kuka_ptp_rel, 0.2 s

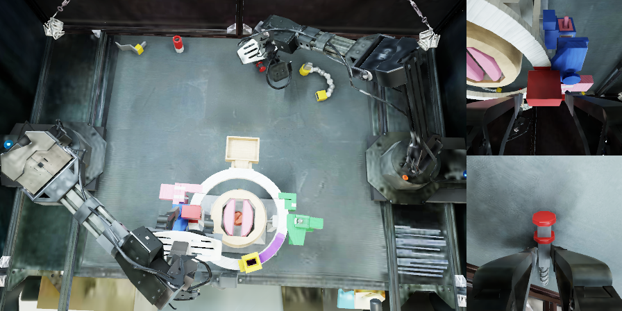R joints -39 36 -9 -4 53 -156, 342 -55 15, 16 9 -98, -50 87 0, 13. L joints -39 27 -31 32 115 61, -167 85 245, 61 -2 -79, 4 100 0, 50. Camera -254 -10 1008, 27 1 -96, 4 -100 0

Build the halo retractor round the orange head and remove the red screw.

R: GRIP(0.0)
L: PTP_REL {A1 -0.30, A2 0.78, A3 -1.96, A4 0.21, A5 1.36, A6 0.51}
L: GRIP(51.3)
